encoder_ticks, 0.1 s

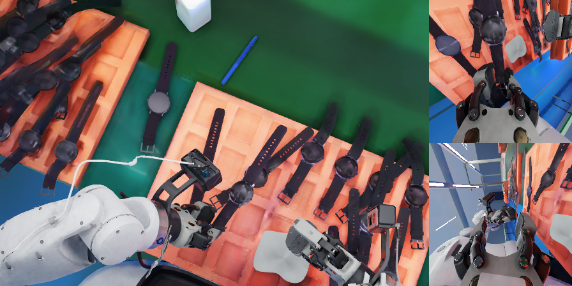R joints -95 -55 84 -100 28 -4 61, 337 -114 176, 32 94 -7, -7 -5 -100, 65. L joints 83 -63 -52 -124 42 27 -61, 285 13 121, 28 -57 -78, -32 -82 48, 19. Camera 237 -11 1181, 17 8 -98, 40 -91 0
962,1417,3001,913,2369,2006,2738,65,2993,1335,1459,639,2529,2356,1349,19

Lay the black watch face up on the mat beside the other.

979,1372,2969,926,2329,1964,2704,66,3053,1348,1347,650,2392,2274,1389,5
